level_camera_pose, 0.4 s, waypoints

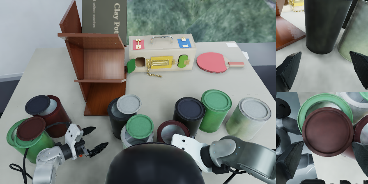R 84 525 188, -63 77 14, 23 1 97, 80. L -153 600 318, 77 26 59, 63 -11 -77, 81. Camera 674, -2 76 65, 100 3 0
R521631297437577514523501597080 L462650330577526559563489423081

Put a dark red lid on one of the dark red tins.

R520631297437577513523502597075
